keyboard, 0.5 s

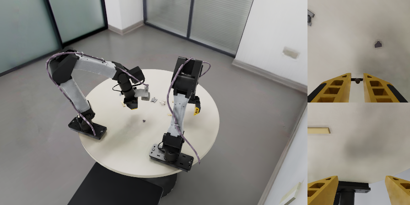R 175 802 745, -6 93 -37, 99 0 -16, 67. L -97 803 794, 26 96 3, 4 2 -100, 16. Camera 877, 0 70 71, 100 0 0

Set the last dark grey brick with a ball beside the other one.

L> d19 f16 s23 k3 j13 x4
